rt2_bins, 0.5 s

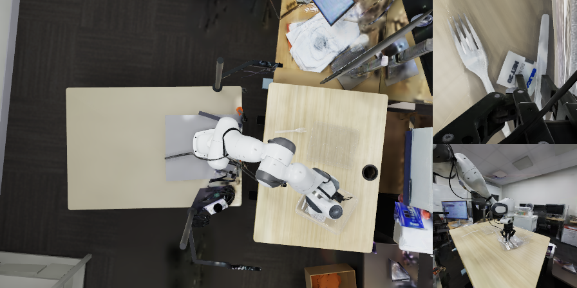R 522 -328 20, 0 0 -100, 79 -61 0, 22. Camera -66 0 2023, 2 0 -100, 100 -2 2

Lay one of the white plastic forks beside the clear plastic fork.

0 128 128 136 128 128 128 191
